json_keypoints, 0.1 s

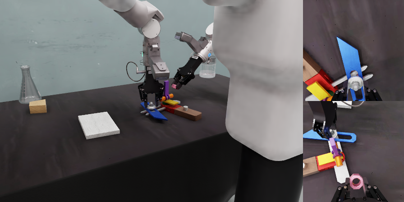R 530 -104 72, 0 70 -71, 100 -1 0, 28. L 463 44 37, 1 0 -100, 25 97 0, 32. Camera -321 454 366, 83 -44 -34, -46 -89 0
{"right": {"points": [529.1, -188.3, 158.0, 505.8, -104.2, 72.3, 553.3, -104.5, 72.2]}, "left": {"points": [461.7, 44.4, 157.0, 469.5, 69.8, 37.0, 456.7, 19.0, 36.9]}}

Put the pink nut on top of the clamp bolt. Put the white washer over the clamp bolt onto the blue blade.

{"right": {"points": [529.1, -188.4, 158.0, 519.5, -104.4, 72.3, 539.5, -104.5, 72.2]}, "left": {"points": [461.1, 44.3, 150.8, 464.5, 53.3, 30.8, 459.6, 33.9, 30.9]}}
